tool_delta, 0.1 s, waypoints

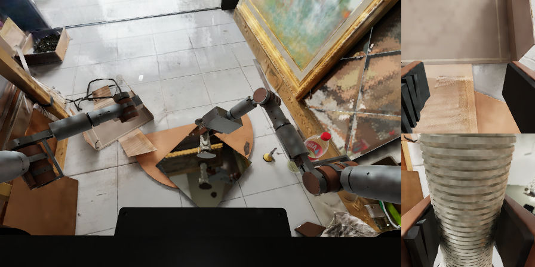R 15 700 437, -65 75 -5, 74 65 13, 32. L -371 757 589, -29 86 41, 81 -1 59, 52. Base. Camera 959, -1 85 53, 100 1 0

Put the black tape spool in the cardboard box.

R499501500500500500468 L500500500499500500501 B506493498
